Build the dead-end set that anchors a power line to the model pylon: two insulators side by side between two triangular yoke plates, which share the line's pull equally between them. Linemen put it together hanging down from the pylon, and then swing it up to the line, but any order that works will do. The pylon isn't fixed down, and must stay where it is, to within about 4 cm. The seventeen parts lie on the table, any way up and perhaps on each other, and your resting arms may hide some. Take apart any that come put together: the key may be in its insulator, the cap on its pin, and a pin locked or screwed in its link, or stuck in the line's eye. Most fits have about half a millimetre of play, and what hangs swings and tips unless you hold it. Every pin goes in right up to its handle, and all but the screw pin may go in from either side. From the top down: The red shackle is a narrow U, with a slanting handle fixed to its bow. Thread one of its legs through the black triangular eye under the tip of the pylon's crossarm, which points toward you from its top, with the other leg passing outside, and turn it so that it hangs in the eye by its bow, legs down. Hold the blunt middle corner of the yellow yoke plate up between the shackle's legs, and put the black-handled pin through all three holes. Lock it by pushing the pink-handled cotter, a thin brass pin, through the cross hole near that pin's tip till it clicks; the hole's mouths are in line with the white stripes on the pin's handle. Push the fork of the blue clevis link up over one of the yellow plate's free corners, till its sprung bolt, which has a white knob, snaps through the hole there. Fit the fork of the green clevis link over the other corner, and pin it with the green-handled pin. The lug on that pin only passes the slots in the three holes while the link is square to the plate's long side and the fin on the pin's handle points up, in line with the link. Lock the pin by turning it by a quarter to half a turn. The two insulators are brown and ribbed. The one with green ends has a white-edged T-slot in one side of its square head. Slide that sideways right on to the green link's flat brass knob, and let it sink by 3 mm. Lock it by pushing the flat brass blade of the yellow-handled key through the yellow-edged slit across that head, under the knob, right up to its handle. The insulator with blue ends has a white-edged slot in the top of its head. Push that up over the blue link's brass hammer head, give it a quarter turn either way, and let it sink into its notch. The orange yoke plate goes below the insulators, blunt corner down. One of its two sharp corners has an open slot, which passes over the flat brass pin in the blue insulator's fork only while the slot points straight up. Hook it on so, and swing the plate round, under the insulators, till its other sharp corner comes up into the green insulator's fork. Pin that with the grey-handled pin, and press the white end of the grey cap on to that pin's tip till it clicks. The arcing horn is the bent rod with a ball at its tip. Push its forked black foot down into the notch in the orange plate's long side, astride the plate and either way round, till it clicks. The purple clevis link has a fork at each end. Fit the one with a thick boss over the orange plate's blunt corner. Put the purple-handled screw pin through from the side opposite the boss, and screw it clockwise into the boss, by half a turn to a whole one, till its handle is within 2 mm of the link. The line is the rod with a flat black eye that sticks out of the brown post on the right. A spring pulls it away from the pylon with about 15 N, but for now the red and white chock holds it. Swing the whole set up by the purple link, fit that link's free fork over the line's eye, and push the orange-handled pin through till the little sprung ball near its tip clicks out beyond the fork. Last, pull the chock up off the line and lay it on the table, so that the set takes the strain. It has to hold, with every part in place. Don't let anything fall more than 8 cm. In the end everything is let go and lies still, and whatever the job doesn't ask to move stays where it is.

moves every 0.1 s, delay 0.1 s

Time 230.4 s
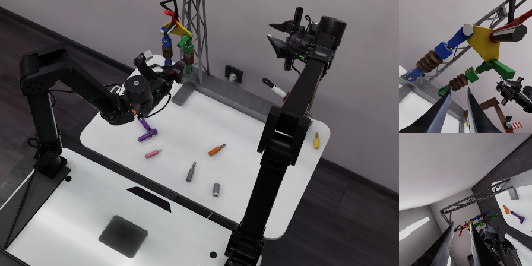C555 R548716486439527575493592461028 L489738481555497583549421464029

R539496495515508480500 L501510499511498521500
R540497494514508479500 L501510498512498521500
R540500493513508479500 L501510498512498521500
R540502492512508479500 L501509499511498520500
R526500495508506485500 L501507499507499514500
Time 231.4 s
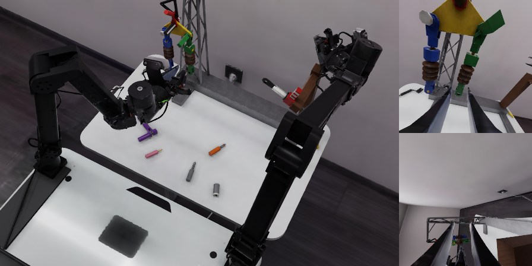C555 R580722480470528591534592483028 L489744481553500585580468449029

R526506492505505484500 L500508498507499513500
R528510490504506484500 L501508499507499514500
R528513489504506482500 L501507499508499515500
R526512490503506484500 L501507499507499513500
R527514488502506484500 L501505499504499508500
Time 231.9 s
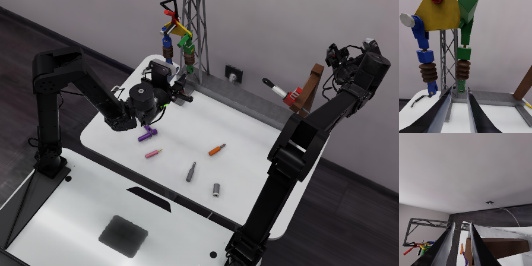C555 R592729475483529594552584483028 L489747480552501585585492448029

R526516487502506482500 L500502499502499503500
R524518487501506483500
R523519486500506483500
R522521486499505483500
R521522486498505483500
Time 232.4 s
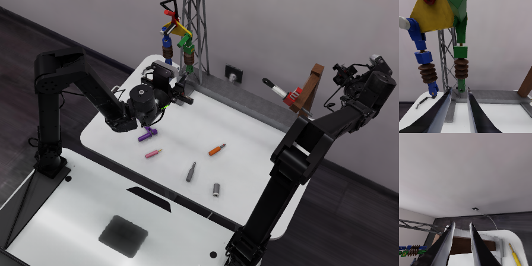C555 R603741467499533594569568477028 L489748480552501585585497448029

R518525485497504483500
R516529485496503483500
R515531485496503484500
R511519490498502488500
R507522491497501489500
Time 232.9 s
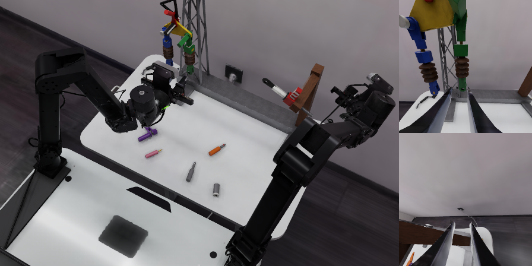C555 R610753460510538592581551470028 L489748480552501586586497448029

R505528489495501488500
R504536486494501487500
R504527490495501490500
R502525491495500489500
R498528490494499488500
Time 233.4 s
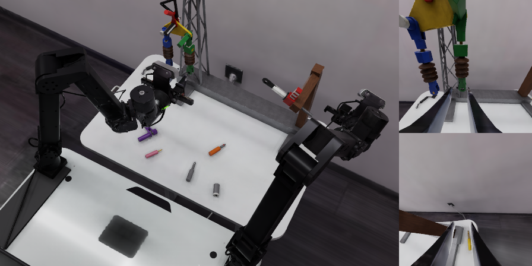C555 R610765455515544589587537467028 L489748480552501586586497448029

R495537487493498488500
R496528491495499491500
R493525493495498490500
R489526493494496489500
R486532491492495489500
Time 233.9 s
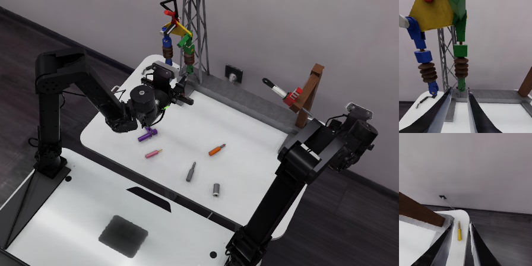C555 R607778450518550585592521468028 L489748480552501586586497448029

R490526493494497492500
R490520495495497493500
R490516496496497493500
R490516496496496494500
R492514496497497495500
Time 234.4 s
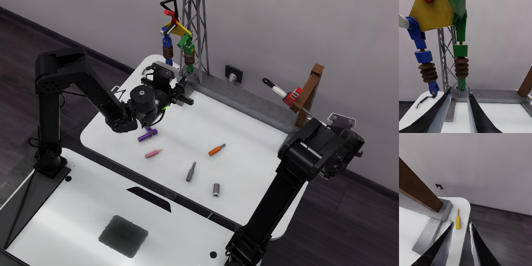C555 R601788447518556581596509473028 L489748480552501586586497448029

R494511497497498496500
R495508498498499497500
R495507498498499497500
R496508497498499497500
R496508498498499497500
